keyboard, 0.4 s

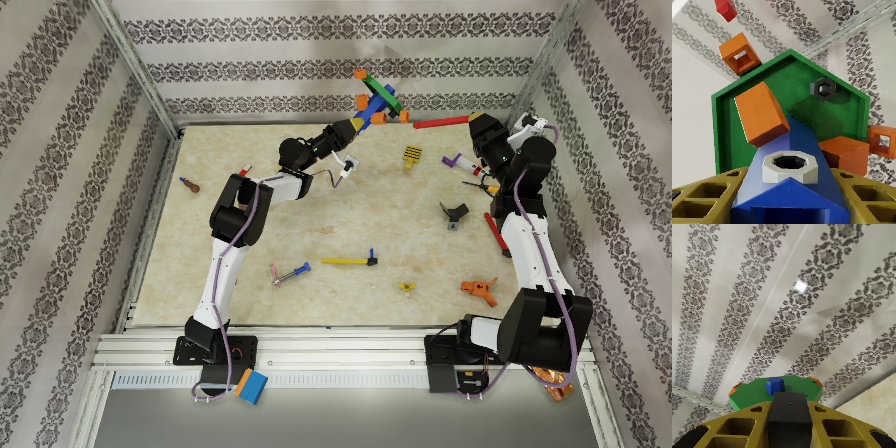R 288 603 587, -32 -2 95, 41 90 16, 16. L 39 691 677, 86 -40 33, 10 75 65, 38. Camera 966, -2 87 49, 100 2 0

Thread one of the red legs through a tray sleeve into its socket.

R> f5 w4 x16 L> s1 x38
